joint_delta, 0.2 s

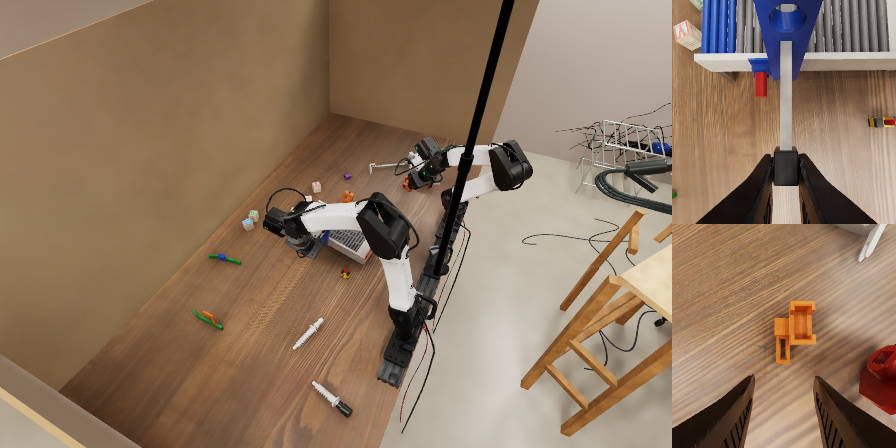R joints -29 50 18 -29 2 4, 182 -360 57, 41 -28 -87, -56 -83 0, 44. L joints -2 105 78 -54 29 92, 363 155 120, 12 -50 -86, -98 7 -18, 16. Camera -65 832 1046, 31 -62 -72, -90 -44 0

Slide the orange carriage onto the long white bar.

R500537486554503501501 L500500500500500500484
